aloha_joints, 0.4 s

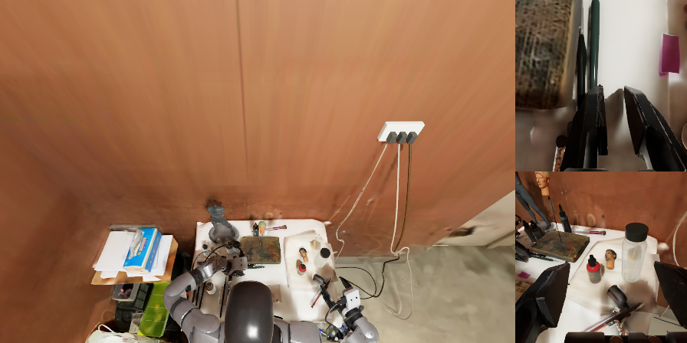R joints 15 -15 -70 -38 23 47 79, 171 -281 184, 90 37 -25, 37 -93 -6, 80. L joints -58 60 -72 -2 -37 21 -37, 261 60 14, 5 -62 -78, -100 -9 1, 18. Camera -54 -10 1087, 65 1 -76, 1 -100 0
[-1.015, 1.052, -1.253, -0.026, -0.646, 0.370, -0.638, 0.22, 0.255, -0.257, -1.219, -0.665, 0.394, 0.815, 1.386, 1.00]

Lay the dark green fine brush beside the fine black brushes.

[-1.010, 1.035, -1.259, 0.010, -0.640, 0.345, -0.638, 0.23, 0.255, -0.257, -1.219, -0.665, 0.394, 0.815, 1.386, 1.00]
